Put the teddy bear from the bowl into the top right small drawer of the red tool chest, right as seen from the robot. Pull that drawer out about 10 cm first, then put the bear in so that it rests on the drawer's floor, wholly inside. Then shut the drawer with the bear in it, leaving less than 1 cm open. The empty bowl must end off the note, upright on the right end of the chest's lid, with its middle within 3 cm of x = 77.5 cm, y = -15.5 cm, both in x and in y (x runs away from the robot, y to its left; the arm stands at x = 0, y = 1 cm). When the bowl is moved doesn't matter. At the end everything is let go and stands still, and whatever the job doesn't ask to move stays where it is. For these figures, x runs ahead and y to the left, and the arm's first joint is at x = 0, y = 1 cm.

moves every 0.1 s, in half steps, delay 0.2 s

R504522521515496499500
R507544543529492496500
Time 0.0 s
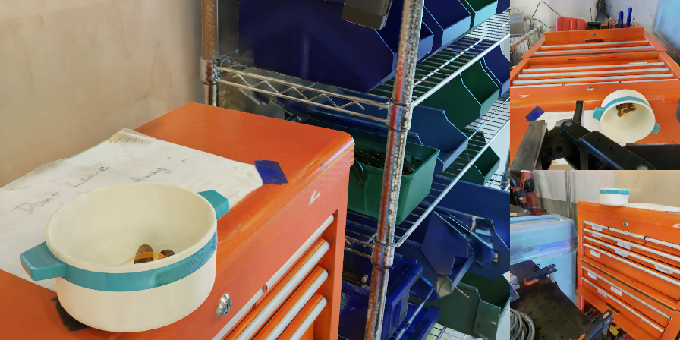C526 R520519339484598512446502416088e641455282

R506540530523496499500
R504534528520496500500
R507532543529492498500
R507534532523494499500
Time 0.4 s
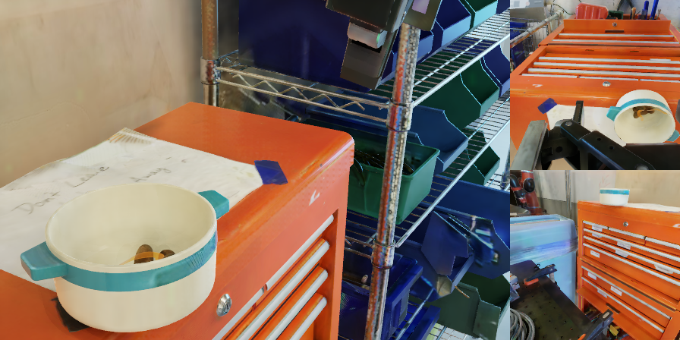C526 R521526345485595526449515415088e641455281

R504538529523496499500
R507532543529494496500
R506534530521496498500
R504540529520494500500
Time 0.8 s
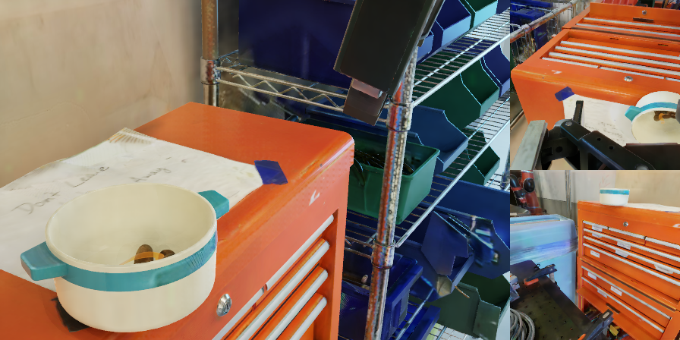C526 R522533352486589542454532417088e641456279

R505532544531492499500
R506534530523496499500
R504540528520494500500
R502530546529492498500
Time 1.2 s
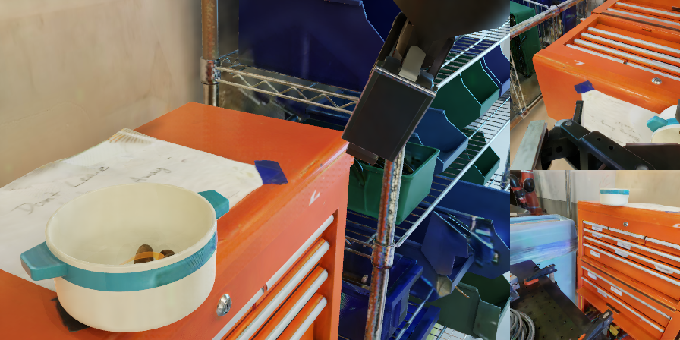C526 R523542359484581557459547422088e639456278

R503536531522496501500
R502540529520494500500
R501528543531492497500
R503534531521496498500
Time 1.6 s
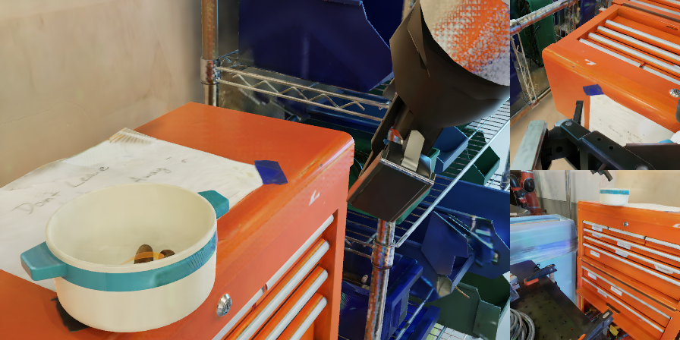C526 R524549366482571568463560429088e634455279

R499540531518494500500
R501526541531492499500
R506536528522494501500
R501540531518494500500
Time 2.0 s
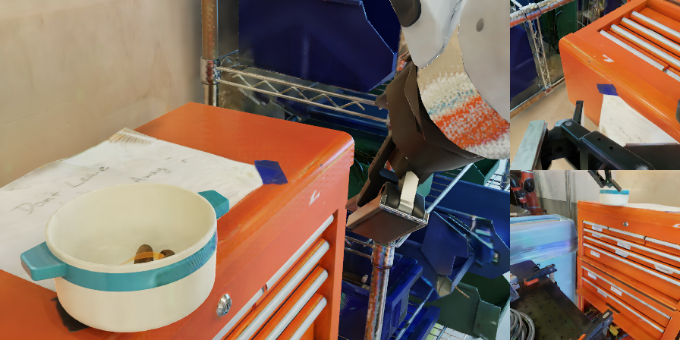C526 R525555373480557579468573439088e628455283

R499526543531492499500
R502534529522496501500
R502542529520494500500
R499526541531490497500
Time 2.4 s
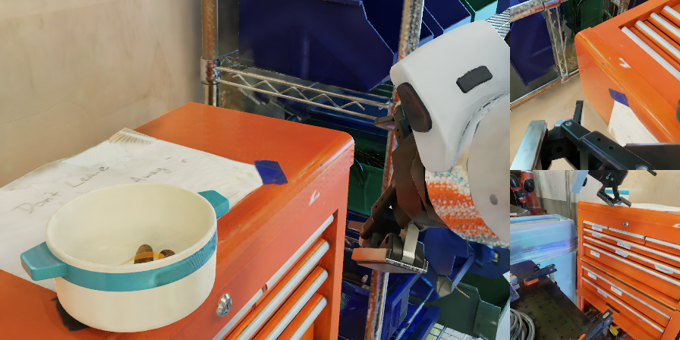C526 R526564380477543587471583452088e621456292

R506534528522494501500
R502542529518496500500
R497524540529492498500
R506532530521494498500
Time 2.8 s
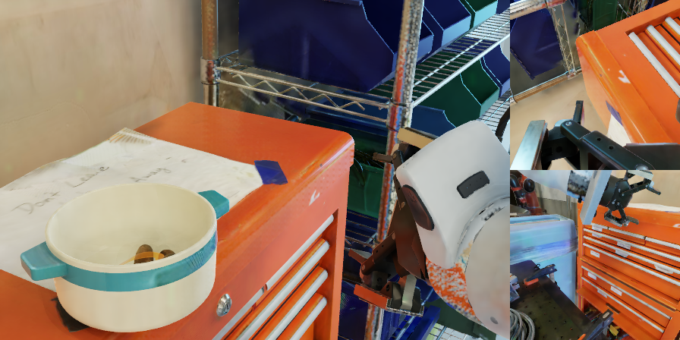C526 R527571387473528592474590465088e613459305

R502546529521494498500
R496528538531492499500
R500532529522494501500
R494546529518494500500
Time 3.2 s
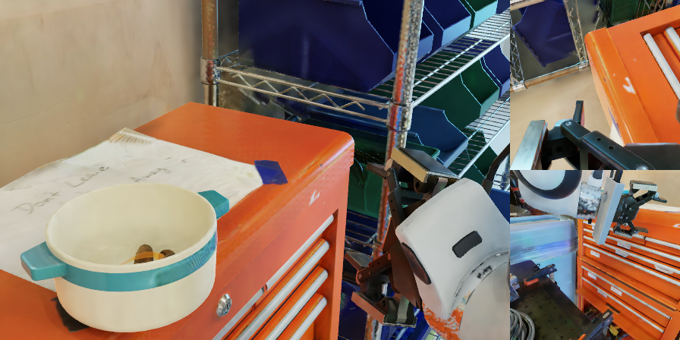C526 R527577394469512594478596481088e606465317

R479520532525492497500
R488532528523494499500
R486540519515496499500
R476512515513496499500
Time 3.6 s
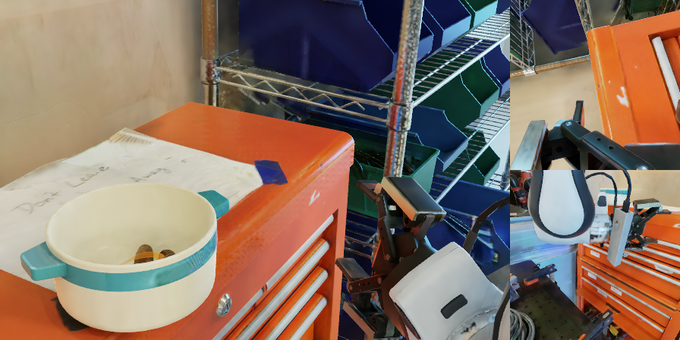C526 R526585400465496594479598496088e598475330

R475510513511496498500
R483518511510498500500e465530501
R488514510508498500500e466524495
R487506505506498499500
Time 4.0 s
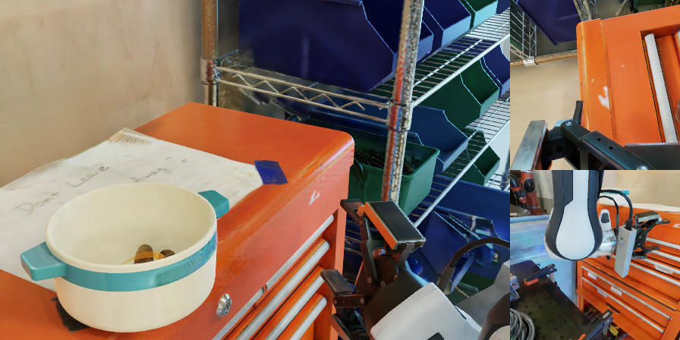C526 R522590403463489592480598504088e591484336

R492506507504500499500
R494510509506500499500
R490510508506498499500e473520492
R491508504506498501500e473514484
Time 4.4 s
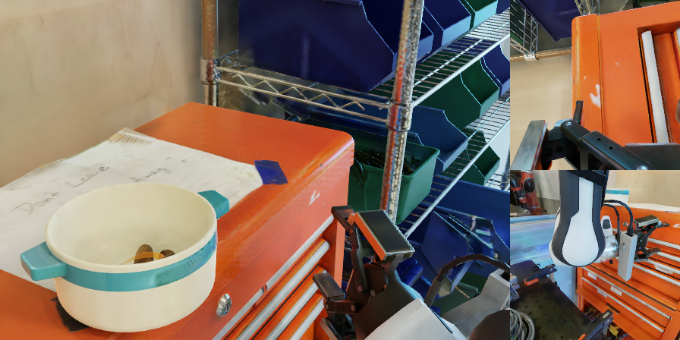C526 R521591404462486591481598507088e587488335

R494500501
hold
R505500505
hold
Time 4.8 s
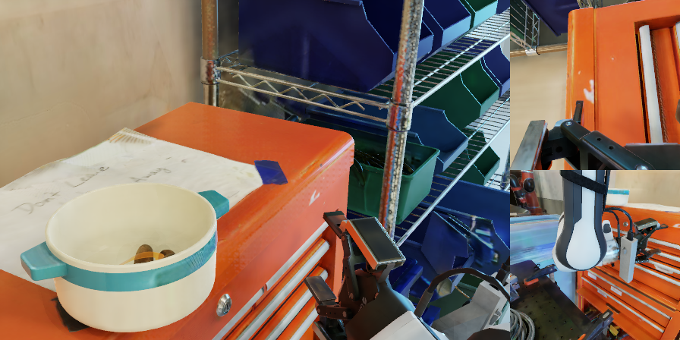C526 R519593405461482590480598511088e583491334

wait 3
R493498503
R489498506
R491498504
R491500504e489498485
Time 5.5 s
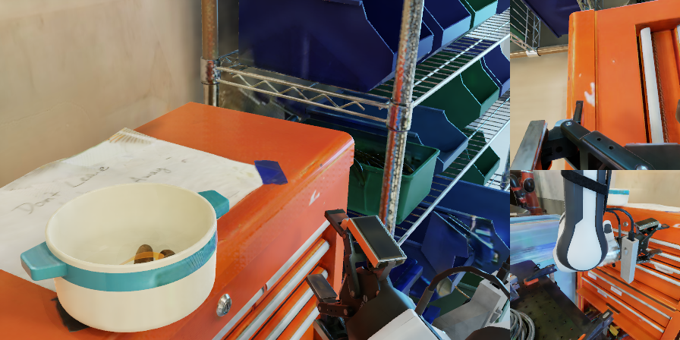C526 R518592405461482590480597511088e583491334

R490498506e488496481
R490498506
R490498506
R494498509
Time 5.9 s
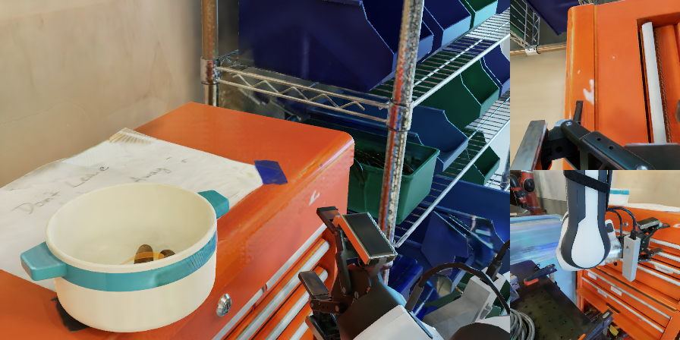C526 R516592406461482590480597511088e581491332

R490498508
R490496506e493496484
R490494506e492492482
R493492505
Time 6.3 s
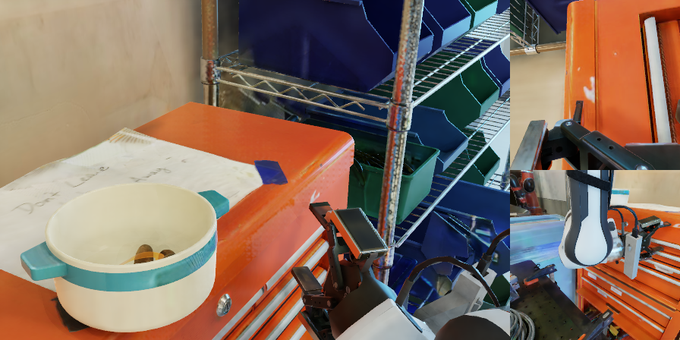C526 R515592408461482590480597511088e581491331

R498492502
R501490504
R500488502
R500488500
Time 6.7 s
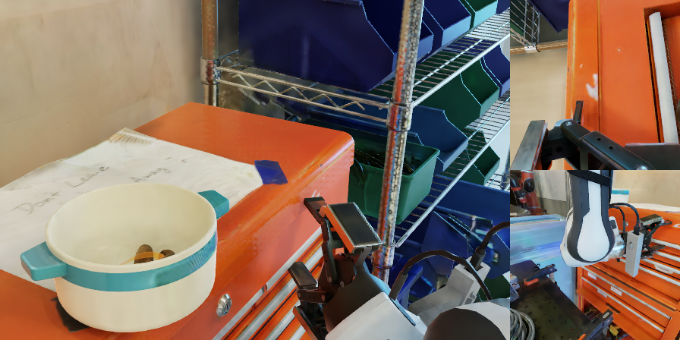C526 R513590408461482590480597511088e580491329

R502490498e500488484
R502486498e498486481
R500482500
R500478500
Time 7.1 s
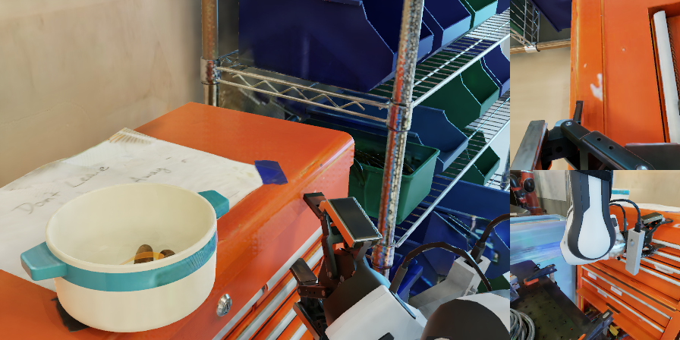C526 R513589408460482590481598511088e580489329

R500500500500500500500
hold
hold
hold
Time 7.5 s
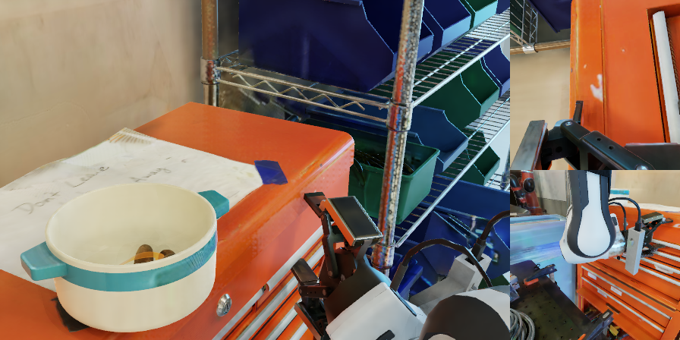C526 R514589408461484590481598509089e580488327

R500496500
R502492498
R514492493
R526492485
R542492476
R552492470
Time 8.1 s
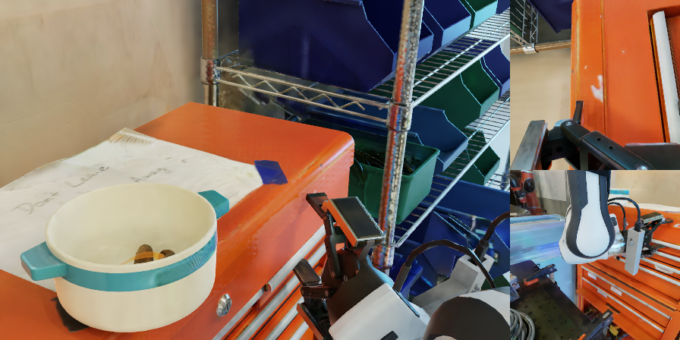C526 R515589407460484590481598509088e580488327

R559492466
R556492469e505480477
R535492479e501486478
R528492486
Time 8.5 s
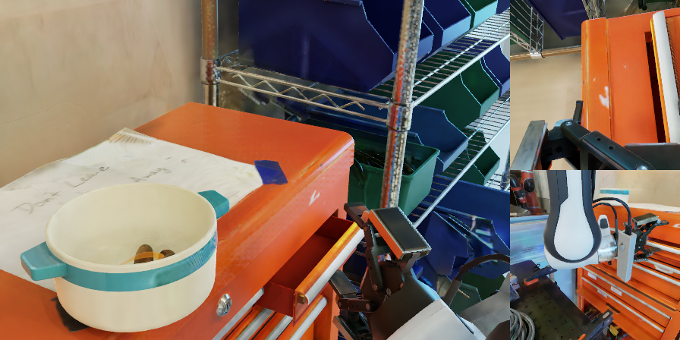C526 R525589402460484590481598509088e582485325

R526492485
R530492484
R526492485
R514492491
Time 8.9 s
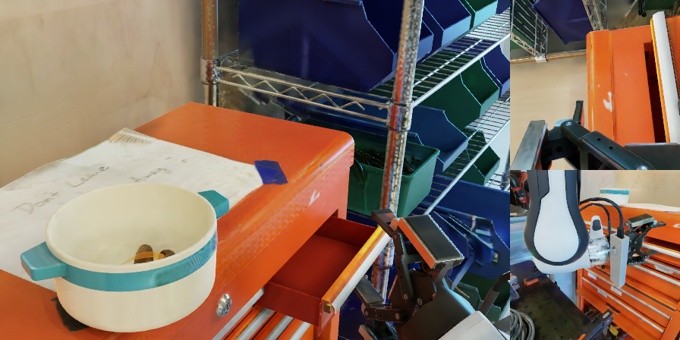C526 R531589398460484590481598509088e582483323

R514492493
R514492493
R516492491
R516492491
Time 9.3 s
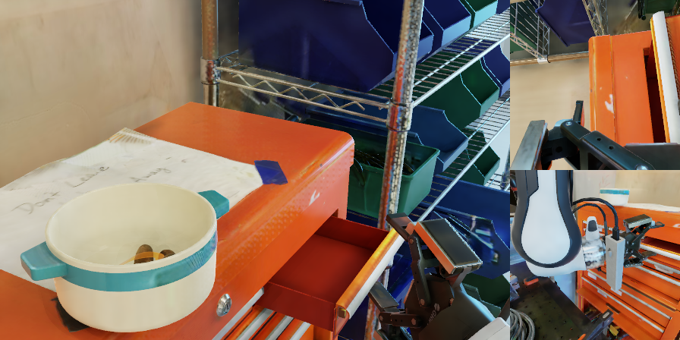C526 R534589397460484590481598509088e582483322

R516490491
R510490494
R505490497
R502490500
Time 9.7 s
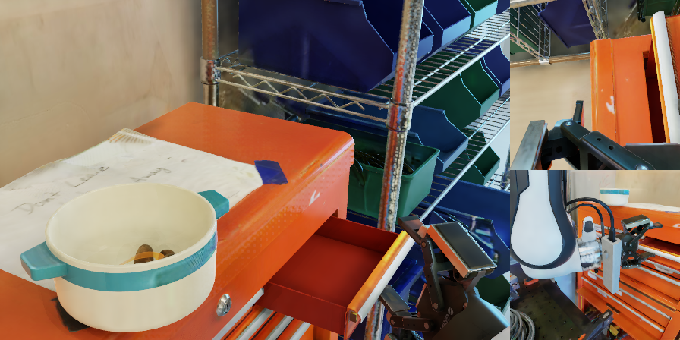C526 R536589395460484590481598509088e582482322

R502490500
R502490500
R502490500
R500492500
R500492500
R500492500
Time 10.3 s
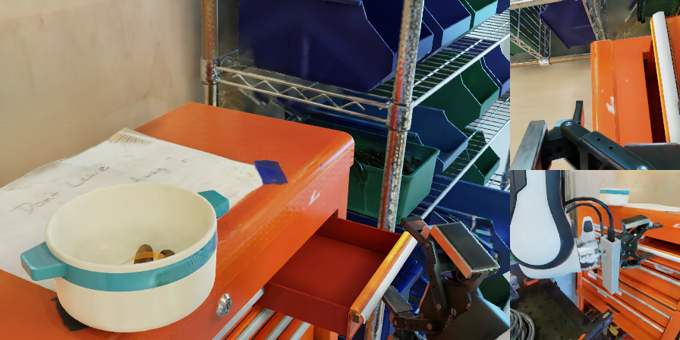C526 R537589395460484590482598509089e582482322

R500492500
R500508500
R502526498
R519526490
R535526481
R527498479477502493500
R506466481463506492500
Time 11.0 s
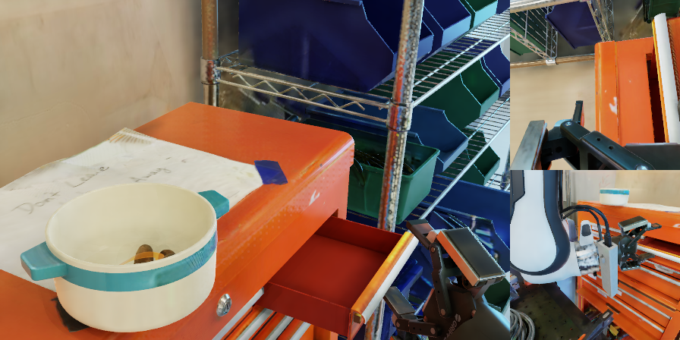C526 R539589394461480590480597512089e583482321

R490446488455508490500
R493454486457506489500
R495472487457506489500
R493464486457506489500
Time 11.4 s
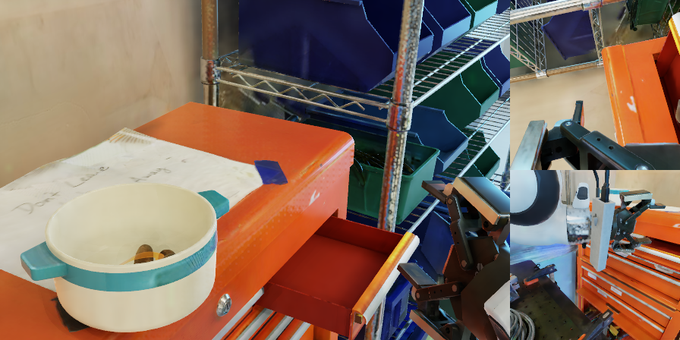C526 R540577391465501594482598492089e602465310

R488458481457504489500
R486462481459504489500
R478470477459506489500
R471472473459506491500
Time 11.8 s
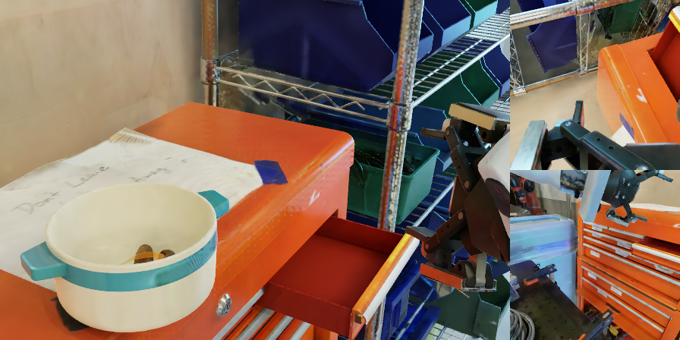C526 R539565388470528591486593467089e624456295

R462476467459504491500
R458480466459504491500
R447488460459504491500
R438492456461502491500
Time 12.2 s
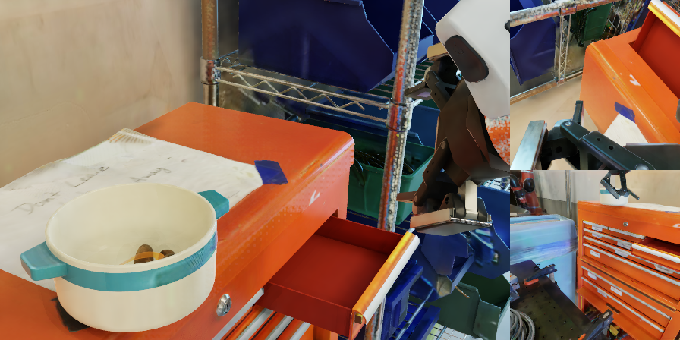C526 R535556384476549584487584447089e633455289

R455502470475498494500
R454506476479500495500
R443508469474502496500
R438500466475500494500
